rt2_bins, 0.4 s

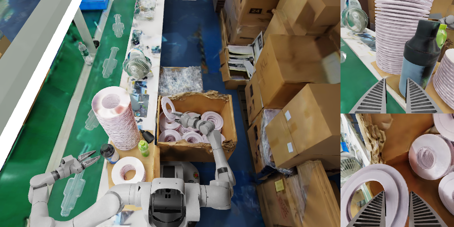R 632 -32 33, 55 64 -54, -53 -23 -81, 51. L 283 484 102, 64 -64 -42, -67 -74 10, 44. Camera -122 -3 1321, 52 0 -86, 2 -100 1

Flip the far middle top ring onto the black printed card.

0 142 189 180 184 143 134 170 210 141 145 85 141 150 139
